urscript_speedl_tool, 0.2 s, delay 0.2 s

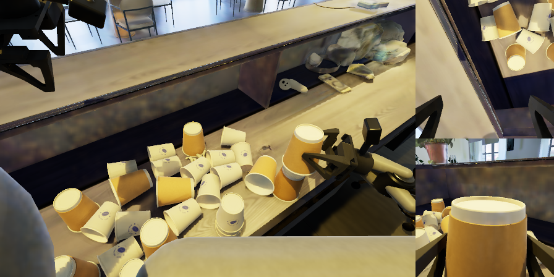R 242 367 337, -94 -13 33, 33 4 95, 73. L -256 158 321, -10 98 19, 19 21 -96, 89. Base. Camera 574, 0 71 70, 100 0 0

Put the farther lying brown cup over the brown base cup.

speedl(in_tool([-0.034, -0.007, -0.002, 0.05, 0.12, -0.04]), a=5) # right
rq_move(55) # right
speedl(in_tool([0.000, 0.000, 0.000, 0.00, 0.00, 0.00]), a=5) # left
rq_move(2) # left
set_base([0.000, 0.000, 0.00])
